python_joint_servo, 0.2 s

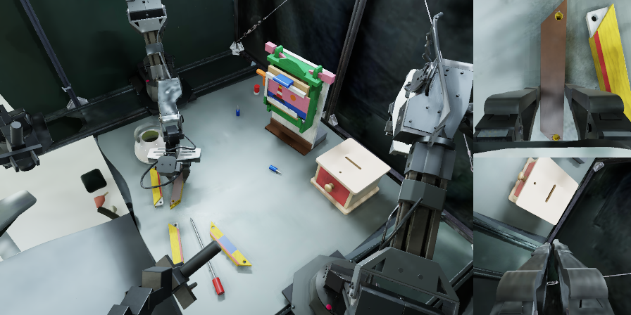R joints -56 -38 12 1 88 90, 185 -326 358, 37 27 -89, 72 52 46, 0. L joints -17 19 19 -8 38 21, -147 55 17, -16 -21 -97, -83 55 2, 26. Camera -311 -529 794, 35 55 -76, 84 -55 -1
right.servo_j([-0.970, -0.668, 0.207, 0.014, 1.539, 1.569])
right.gripper.move(0.000)
left.servo_j([-0.299, 0.330, 0.330, -0.135, 0.662, 0.359])
left.gripper.move(0.026)

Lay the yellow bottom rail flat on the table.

left.servo_j([-0.303, 0.326, 0.331, -0.126, 0.654, 0.350])
left.gripper.move(0.000)
